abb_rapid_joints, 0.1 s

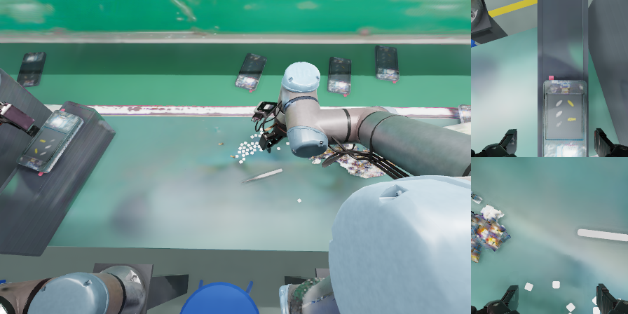R joints 94 -78 125 -136 -90 -23, 444 -142 32, 0 0 -100, -46 89 0, 87. L joints 98 -105 112 -97 -89 27, 359 495 263, 0 0 -100, 31 95 0, 88. Camera 71 -16 754, 41 2 -91, 2 -100 -1
T_ROB_R: MoveAbsJ [93.8,-78.5,124.7,-135.7,-89.8,-22.6], vmax, fine, tool0;
T_ROB_R: g_MoveTo 87.4;
T_ROB_L: MoveAbsJ [98.2,-104.6,111.5,-96.8,-89.4,27.0], vmax, fine, tool0;
T_ROB_L: g_MoveTo 87.6;

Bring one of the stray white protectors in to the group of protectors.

T_ROB_R: MoveAbsJ [93.8,-77.7,125.1,-136.7,-89.8,-22.6], vmax, fine, tool0;
T_ROB_R: g_MoveTo 46.4;
